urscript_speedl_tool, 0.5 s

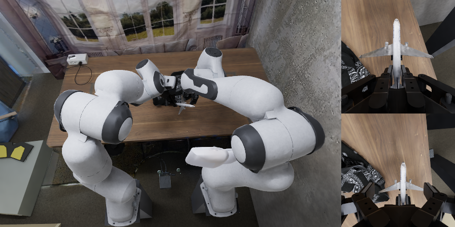R 107 887 631, -17 98 4, -17 1 -99, 84. L 11 955 635, 46 89 -6, -16 1 -99, 14. Camera 1129, -1 86 51, 100 1 0

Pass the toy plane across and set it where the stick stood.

speedl(in_tool([-0.002, -0.012, -0.013, 0.00, 0.00, 0.01]), a=5) # right
rq_move(0) # right
speedl(in_tool([-0.131, -0.020, -0.035, 0.04, -0.01, -0.09]), a=5) # left
rq_move(254) # left
